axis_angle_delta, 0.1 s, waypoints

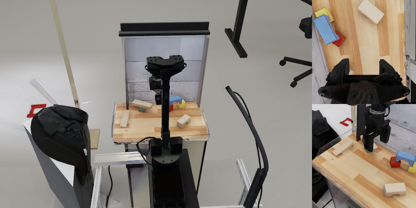R 299 -3 123, -2 -8 -100, -99 15 1, 56. Camera -581 70 808, 77 -5 -63, -6 -100 0

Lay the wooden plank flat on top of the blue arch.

position: 3.6 3.9 -1.3; rotation: 0.23 -0.16 -0.96 8.0
